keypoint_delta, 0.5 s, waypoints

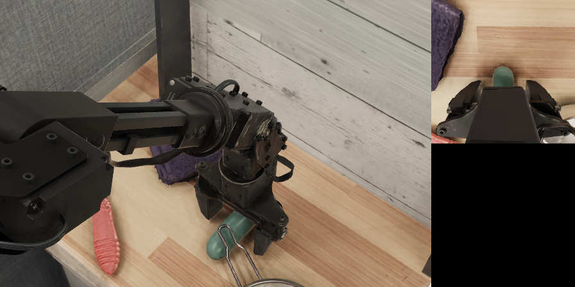R 22 580 342, 0 100 2, 77 1 -63, 52. Camera 596, 0 80 60, 100 0 0

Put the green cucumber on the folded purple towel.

R497503501532500471467499524
